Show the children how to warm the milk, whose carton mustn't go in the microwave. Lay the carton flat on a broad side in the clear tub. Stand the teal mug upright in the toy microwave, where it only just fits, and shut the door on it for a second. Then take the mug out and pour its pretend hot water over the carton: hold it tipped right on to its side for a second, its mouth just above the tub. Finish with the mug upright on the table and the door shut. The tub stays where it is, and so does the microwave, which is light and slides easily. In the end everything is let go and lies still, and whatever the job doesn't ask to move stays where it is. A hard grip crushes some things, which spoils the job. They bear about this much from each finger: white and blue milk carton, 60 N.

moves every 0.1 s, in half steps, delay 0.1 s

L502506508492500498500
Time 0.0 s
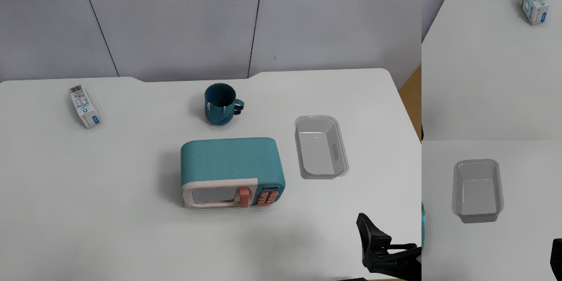C561 R571615280498557582600504500100 L409618268479560577596499527100

L501510516482502493500
L504516530471502488500
L506516540463502486500
L505512550461500486494
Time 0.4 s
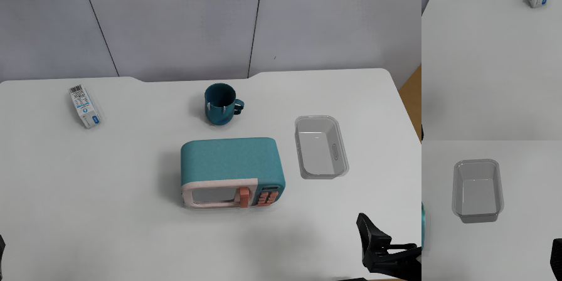C561 R571615280498557582600504500100 L409621271482573566596499527100

L509508561463500486494
L510506575463498488494
L512506585465496488500
L509502567478496493500
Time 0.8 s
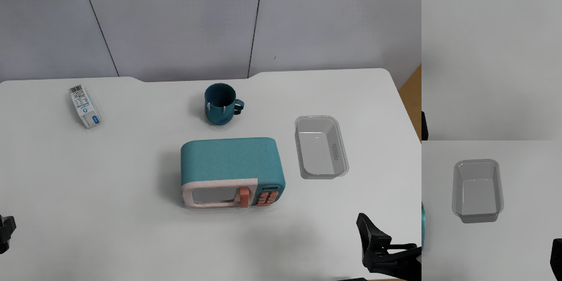C561 R571615280498557582600504500100 L411624281488588545596499527092

L508502569484494495500
L510504575482494495500
L510504579482494497500
L512508585486494497494
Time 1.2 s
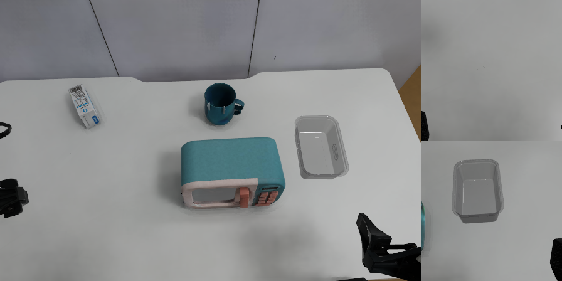C561 R571615280498557582600504500100 L411625290489593535596500529092

L512512587488494497494
L513514591490492497500
L513518593492492498500
L513518593494492498500
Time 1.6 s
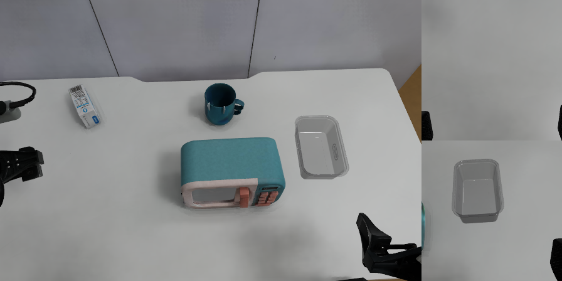C561 R571615280498557582600504500100 L413629306489597524594503533087

L513520593494492500500
L509512563498494500500
L509514563500494500495
L510518571500494500495
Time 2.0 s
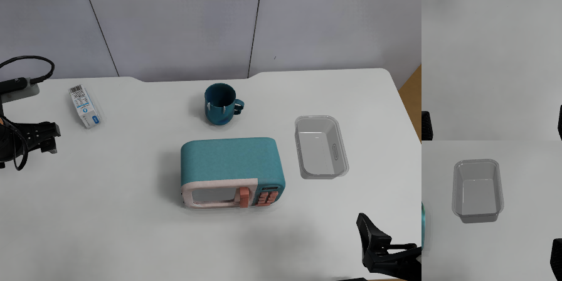C561 R571615280498557582600504500100 L414632316488597520593504536085

L514524585498492498500
L513528589500492498500
L513530589502492498500
L513532589502492498500
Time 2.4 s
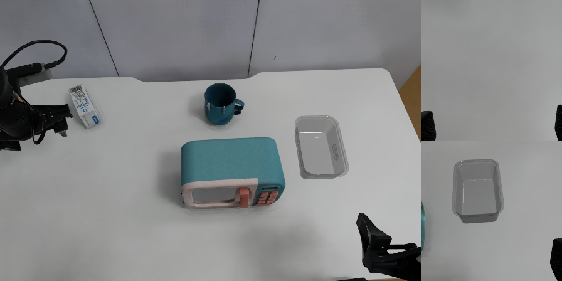C561 R571615280498557582600504500100 L416636329488598517592505539082

L512534587504492500494
L512534587504492500494
L510536587506492500500
L510538587506490498500
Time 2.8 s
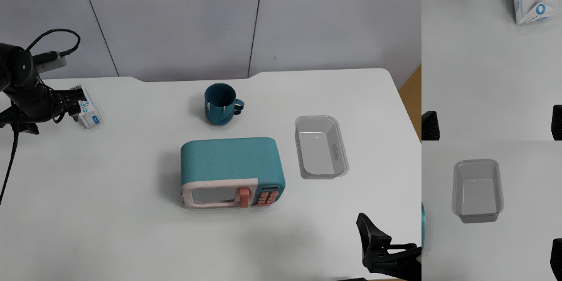C561 R571615280498557582600504500100 L417643342487598516590505543077

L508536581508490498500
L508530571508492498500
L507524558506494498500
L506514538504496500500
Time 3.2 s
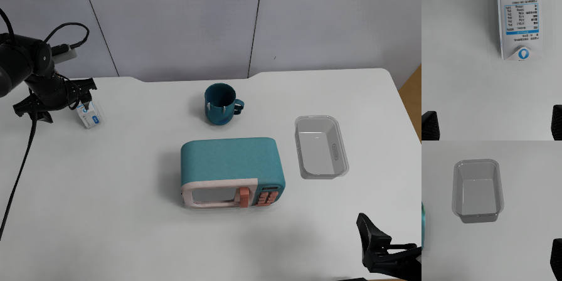C561 R571615280498557582600504500100 L418650355487598518588503547077

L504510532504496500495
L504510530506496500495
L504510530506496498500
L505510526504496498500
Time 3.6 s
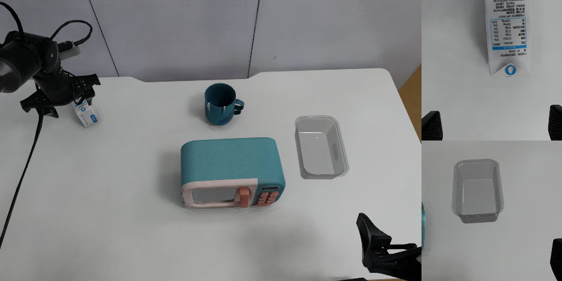C561 R571615280498557582600504500100 L418653359486597519587503549073

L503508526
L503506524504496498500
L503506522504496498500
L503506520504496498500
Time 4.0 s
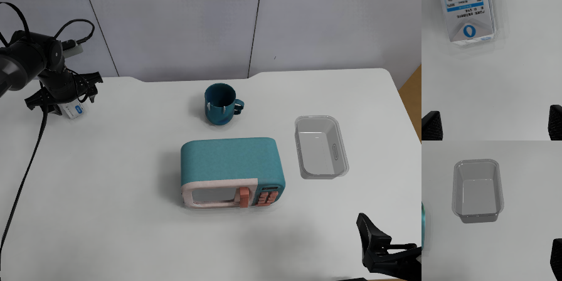C561 R571615280498557582600504500100 L418654362487597520587502549073

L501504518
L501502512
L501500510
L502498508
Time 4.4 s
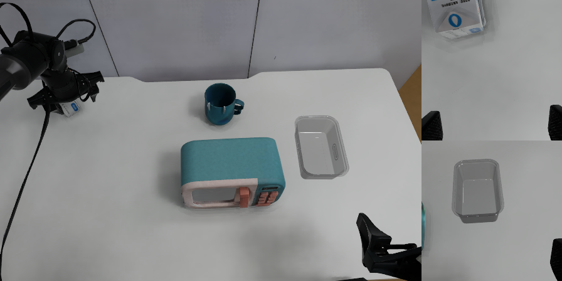C561 R571615280498557582600504500100 L418655363487597520587502550073

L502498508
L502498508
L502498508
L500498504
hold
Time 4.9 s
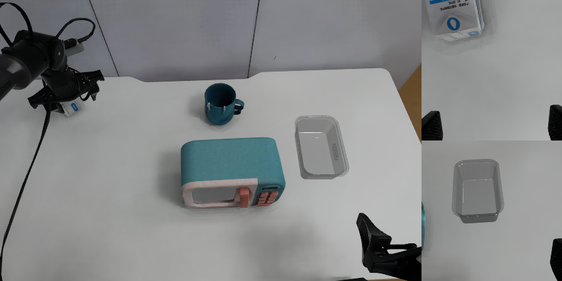C561 R571615280498557582600504500100 L418655364487597521586501550073

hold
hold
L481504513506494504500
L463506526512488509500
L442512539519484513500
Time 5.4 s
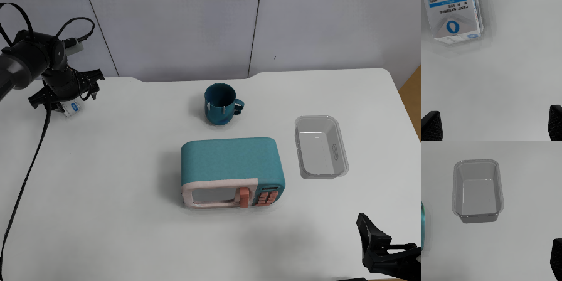C561 R571615280498557582600504500100 L417656366485596523585501553073

L428516546523482515500
L438514537519486513500
L446526531513488511500
L457536528508490508500
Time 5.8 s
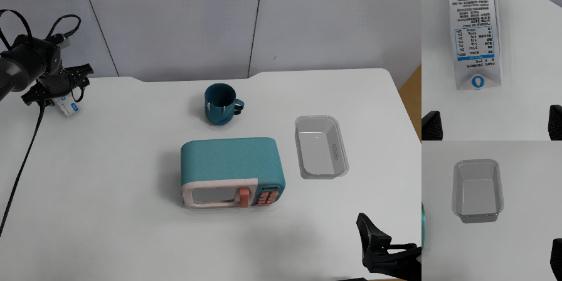C561 R571615280498557582600504500100 L406658373476591533580499560073

L469530520506494506500
L479528517504498504500
L483524517
L485526515
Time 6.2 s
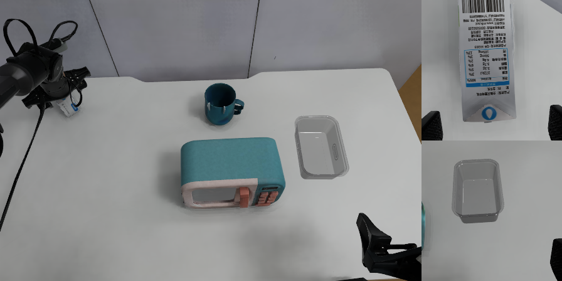C561 R571615280498557582600504500100 L403663376474590533578500562073

L485524513
L487518509
L489514509
L491512510
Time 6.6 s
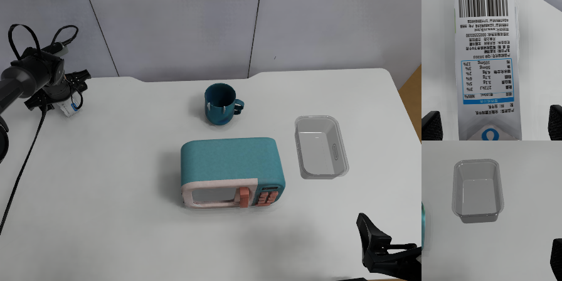C561 R571615280498557582600504500100 L402668378474590534578500563073

L491512510
L492514508
L492510506
L494504504
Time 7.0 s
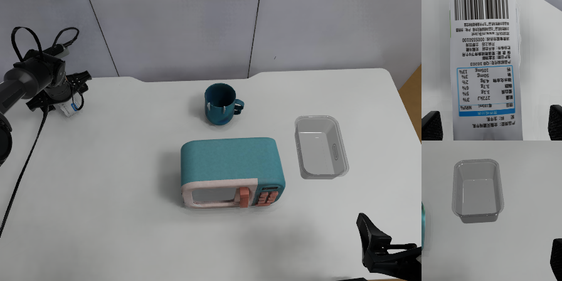C561 R571615280498557582600504500100 L401671379474590534578500563073

L494500504
L496498502
L496498502
L496498502
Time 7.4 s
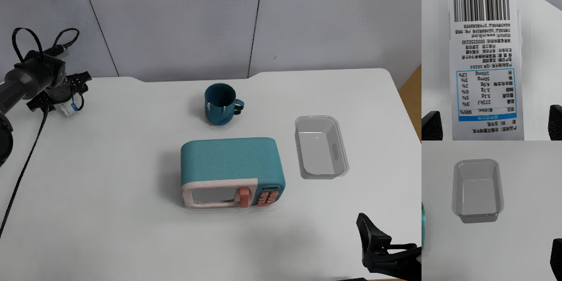C561 R571615280498557582600504500100 L401671379473590534578500562073

hold
hold
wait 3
R495500510504494496500 L496506498500496500492
R491498522508486492500 L492512496498492500492
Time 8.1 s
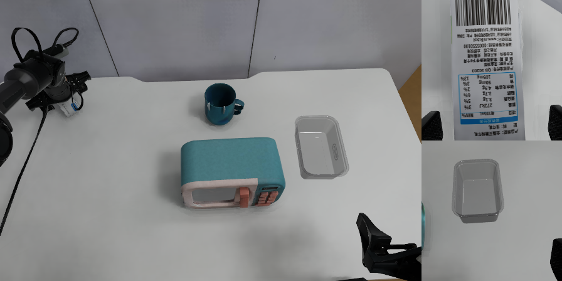C561 R571615280498557582600504500100 L400671379473590534578500562069

R484496535515476485500 L494510498500492500485
R478494547519470481500 L496508498500494498485
R475494551521468477500 L498502496500496498485
R473496553521468475500 L498500496500498500485
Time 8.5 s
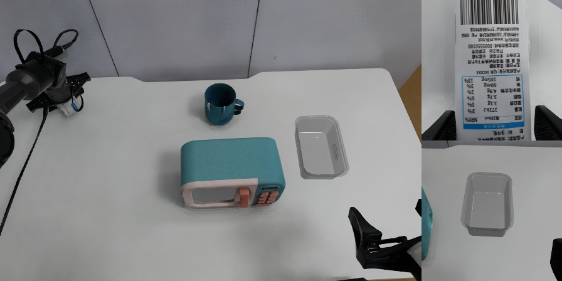C561 R567615286489550586599496515100 L399672379472590533577500564048

R469496548523468473500 L500502498500498500485
R466496546523468473500 L500502498500498498485
R462496542523468473500 L500502496498498498485
R460496540523468473500 L500502498498498500485
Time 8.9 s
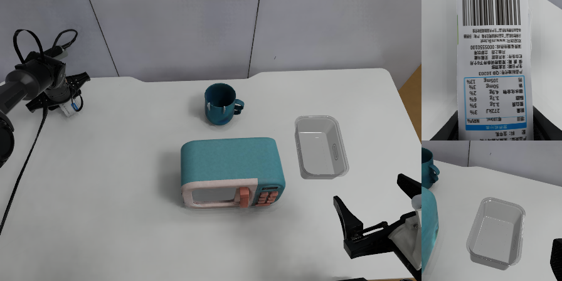C561 R562615292480542588594483530100 L399672379472590533577500564039

R456496536523468473500 L505476490498498500492
R452496534525468473500 L507450484500498500492
R455496526523472477495 L523432473498504498492
R457496520521474479495 L538416470500512496490
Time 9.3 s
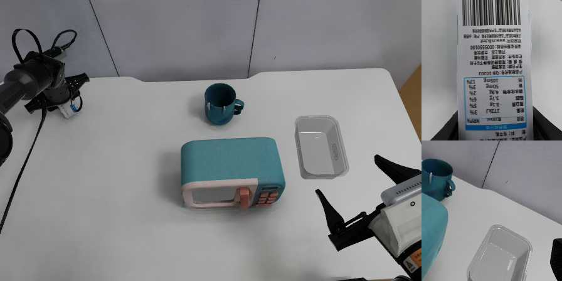C561 R554614298468534588583464544098 L399670375471591530575502566038

R461498516519478481500 L549412479504518496490
R463498512517480481500 L563420477504524496490
R463500510517480483500 L574432472502528496490
R462500508517480483500 L578440466500530494490
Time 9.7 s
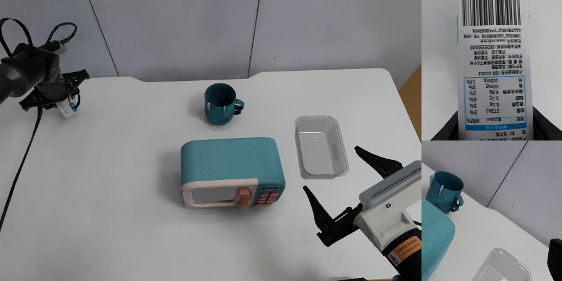C561 R549614300461529587574453549096 L407660370477592532581500558038

R472500507513484487500 L559454477502524496490
R472500505513484487500 L559452477504524494490
R468500502513482485500 L563448473504526494490
R462502502515480483500 L574442468504530492490
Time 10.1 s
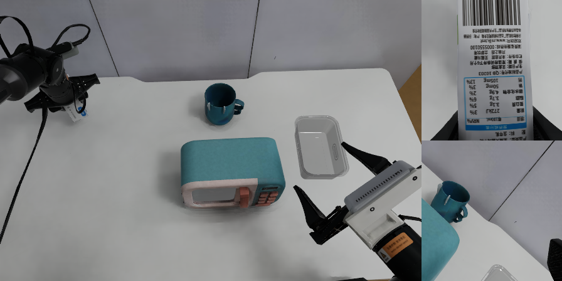C561 R544614301455526586566445551096 L416656363484594531587499548038

R472500503511484487500 L559448483506526494490
R472500501513484487500 L561450479508526494490
R468502498513482485500 L564450469506526494490
R462502498515478483500 L574446462506530492490
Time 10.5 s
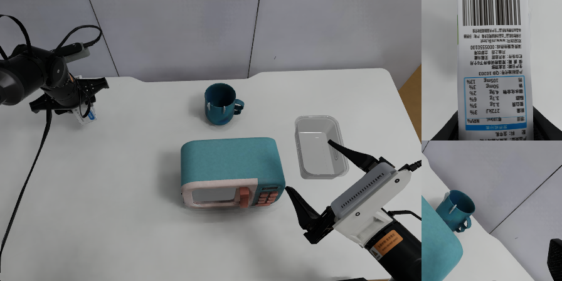C561 R540614301450524583557437553096 L425651358490594532593497537038

R470502498511484487500 L559452477508524492490
R470502496511484487500 L559454473508526492490
R468504496513482487500 L562454467508526492490
R464504494515478485500 L572450458508530492490
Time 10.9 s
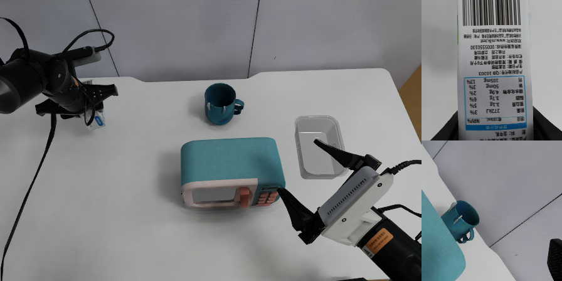C561 R535614301444523580548430553096 L433647351498595532597494525038

R472502495513482489500 L559454473510524493490
R472502495511482487500 L558456471510524493490
R468504494511480487500 L562456465508526492490
R464504494513478485500 L570452456509530490490
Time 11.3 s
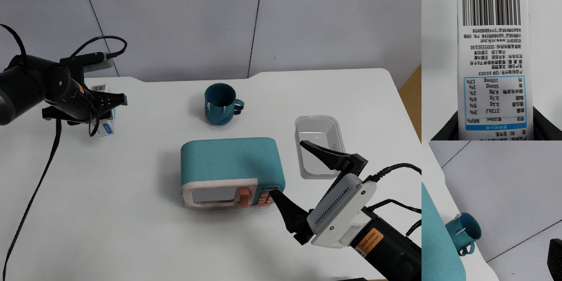C561 R531615300438522576536423552096 L442643343504594533599491513038

R474500495511484491500 L558458469508524492490
R476500495509484490500 L558458467508524492490
R474502495509482490500 L560456459509526490490
R468502494511478489500 L569452449507532488490
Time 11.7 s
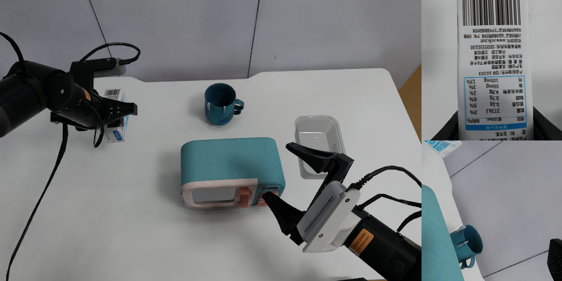C561 R527615299433522571526417550096 L450638337512594533599487500038

R474498495511482491500 L556460463507524490490
R474496495511482491500 L556460461507526490490
R474494497513482491500 L558458455507528490490
R470494496515480487500 L567452445509532488490
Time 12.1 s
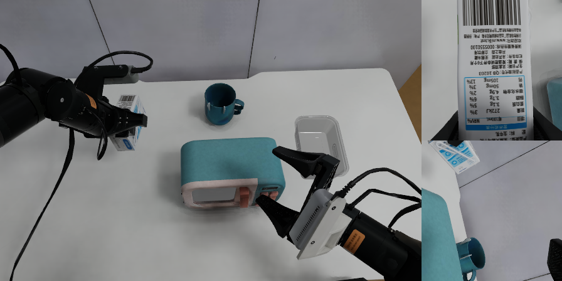C561 R523616297428523565517414548096 L458635330519593531598483489038

R478492499513484491500 L554458461507524490490
R478494499513484491495 L552460459507524490490
R474496497513480489495 L557460451507526488490
R472496497515476487500 L563456439509532486490
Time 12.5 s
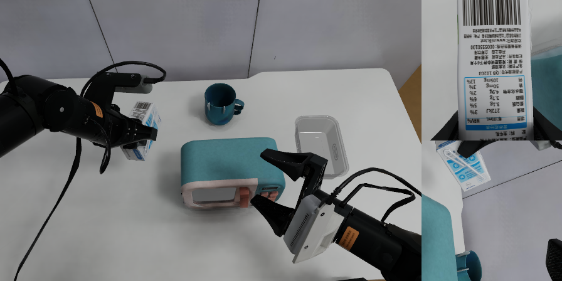C561 R519616296423524559505410543092 L466630321528592529595480475038

R480494499511484491500 L550464457509524488490
R480496497511482491500 L548466454507524488490
R480498497513480489500 L551466447507526488490
R476500495515476487500 L559464435507532486490
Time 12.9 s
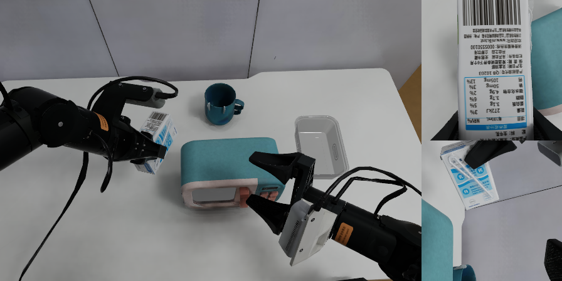C561 R516616296419525553496408538092 L472628314534590526590476464038

R476500495517474487500 L564466429507534486490
R478500497515476489500 L562470433507532486490
R482500497514478491500 L555474441507528486490
R484498497511482491500 L547476452507524486490
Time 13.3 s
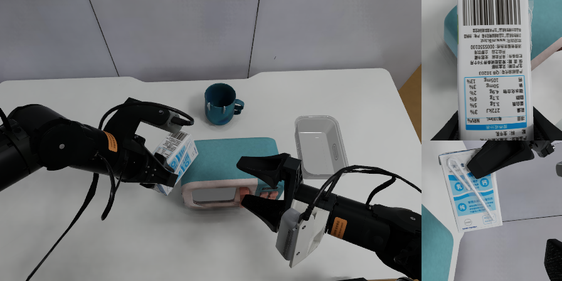C561 R513617294414527544485406530092 L481626303542589520582473450038

R488498499508486492500 L540476464507520488490
R490500501506488494500 L535476474507516488490
R492500502506490496500 L533476480507512488490
R494498502506492496500 L529478483507510488490
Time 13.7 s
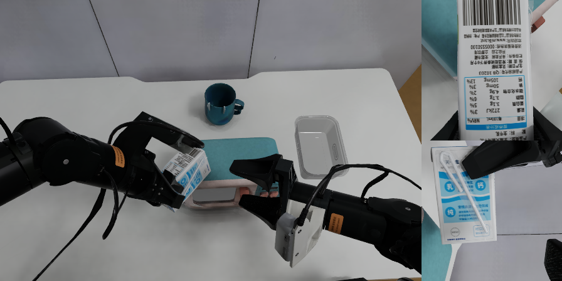C561 R511617293412529538478405523092 L485626295545588515576470442038

R496498502504492496500 L527478485507510488490
R496498504504494498500 L527478487507510488490
R494500504502494498500 L527478487507510488490
R494498504504494498500 L527478487507510488490
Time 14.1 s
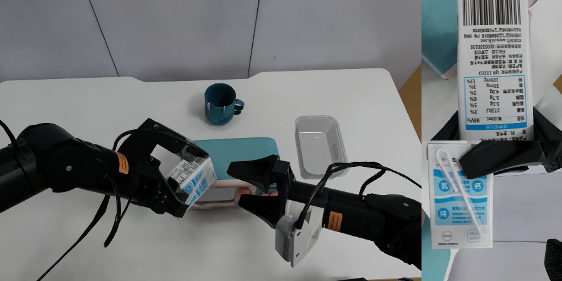C561 R511618293412530536476405520092 L487626293547587512573469439038

R496498504 L522478491507506490490
R498498502 L518476495507504490490
R498498504 L516476501507502490490
R498498504 L514476503507502490490
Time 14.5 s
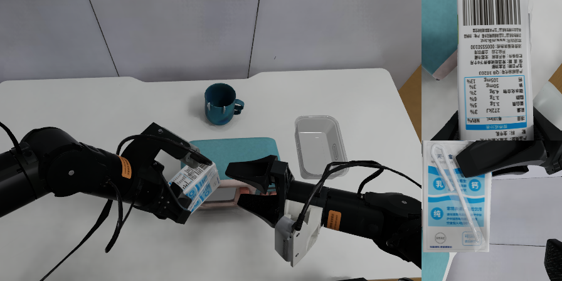C561 R510618293411530535475405519092 L488626291548587511571469437038

R498498504 L514476503507502490490
R500498504 L514476503507502490490
L512480503506502492490
L510486501504502496490
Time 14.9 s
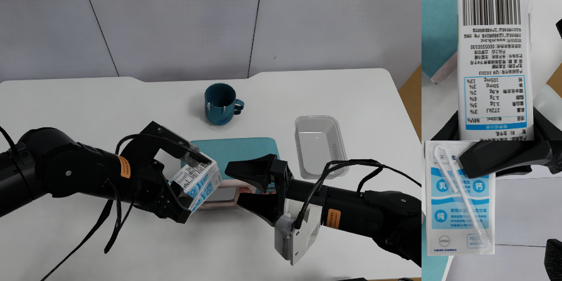C561 R510617294411530534475405519092 L489624291551585513570468437038

L506492500
L504494502
L502496504
hold
